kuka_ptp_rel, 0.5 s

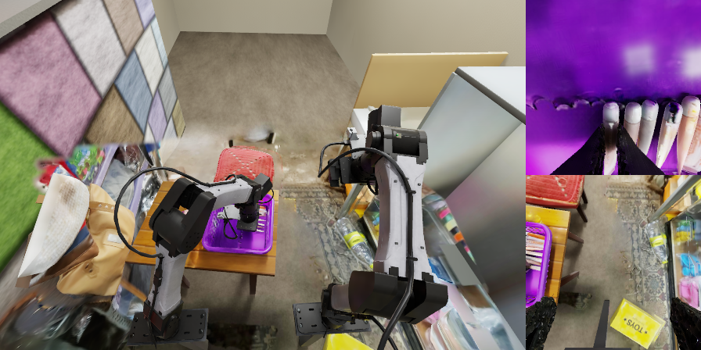R joints -14 78 98 -85 -6 -12, 276 -275 308, 43 0 -90, -1 -100 -1, 94. L joints -38 119 79 -50 0 -117, 299 1 7, 0 0 -100, 98 -19 0, 11. Camera -125 -19 810, 64 -4 -76, -5 -100 1

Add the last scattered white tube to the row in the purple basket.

L: PTP_REL {A1 3.11, A2 -5.71, A3 3.43, A4 -8.14, A5 0.41, A6 12.68}
L: GRIP(19.3)
